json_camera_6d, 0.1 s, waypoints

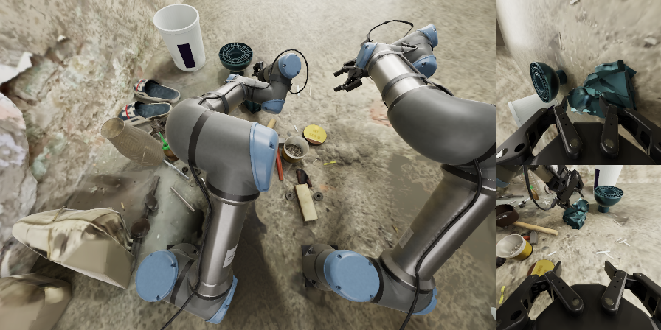R 388 -370 814, -70 17 70, 17 -90 39, 88. L 36 -398 879, -34 -22 91, 24 92 31, 67. Camera 769, 0 -40 -92
{"right": {"position": [0.388, -0.370, 0.814], "rotation": [-0.698, -0.392, -0.600, 0.171, -0.904, 0.392], "gripper": 0.088}, "left": {"position": [0.036, -0.398, 0.879], "rotation": [0.911, -0.322, 0.259, 0.236, 0.920, 0.312], "gripper": 0.067}}

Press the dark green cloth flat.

{"right": {"position": [0.387, -0.370, 0.814], "rotation": [-0.697, -0.390, -0.602, 0.169, -0.905, 0.391], "gripper": 0.088}, "left": {"position": [0.033, -0.407, 0.900], "rotation": [0.911, -0.324, 0.256, 0.239, 0.920, 0.312], "gripper": 0.066}}
